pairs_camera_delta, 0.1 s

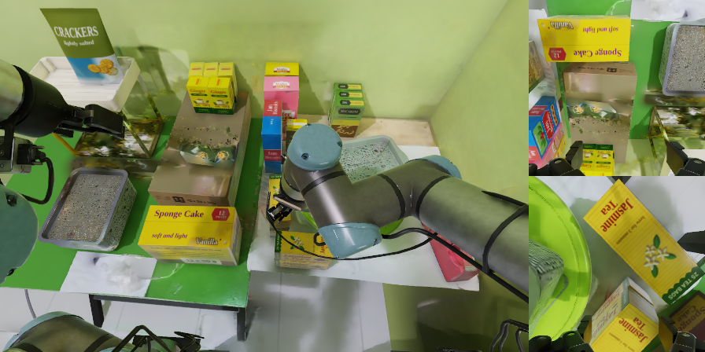R 61 86 679, -5 42 91, -77 56 -30, 70. L -292 -77 478, 6 9 99, -100 -2 6, 87. Camera 771, -4 -53 -85

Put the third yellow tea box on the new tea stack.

R: position x=-7 y=-14 z=+10 rotation rx=+0.5 ry=+4.0 rz=+7.3 grip=-1
